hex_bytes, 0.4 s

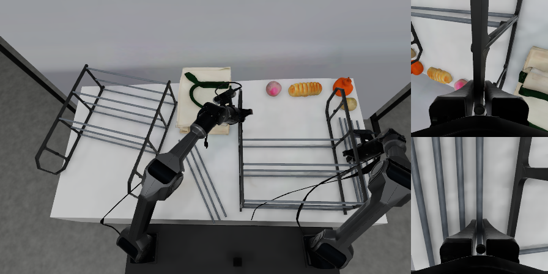R 530 1059 321, -17 99 0, -99 -17 0, 7. L 72 905 456, 45 83 33, -88 47 3, 13. Camera 1084, -7 92 38, 100 8 0

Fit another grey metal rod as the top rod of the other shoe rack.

6736F744094767566DFFF8058017FD800800800FFF
